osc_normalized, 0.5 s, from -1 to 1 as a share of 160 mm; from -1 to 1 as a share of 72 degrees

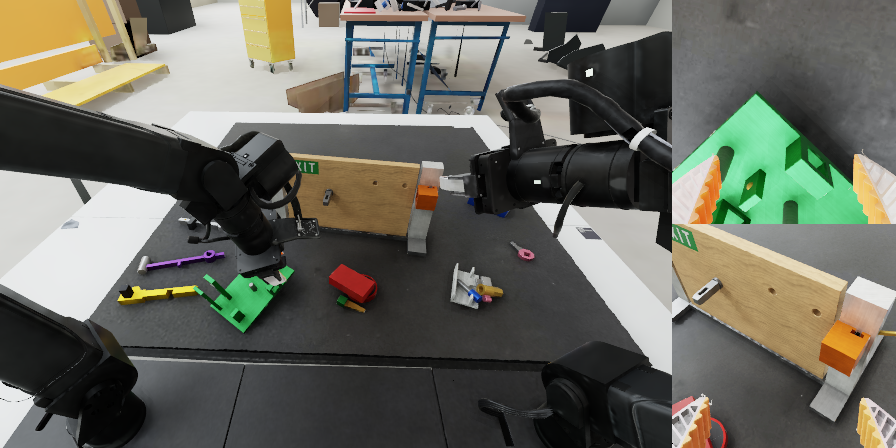R 236 -174 271, 79 36 -50, 42 -91 1, 60. L 228 106 96, 27 -20 -94, -95 -21 -22, 51. Camera -123 -2 487, 76 2 -65, 2 -100 0

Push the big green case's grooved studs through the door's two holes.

[0.000, 0.000, 0.000, 0.000, 0.000, 0.000, -0.33, -0.143, 0.365, 0.095, 0.138, 0.294, 0.365, -0.14]
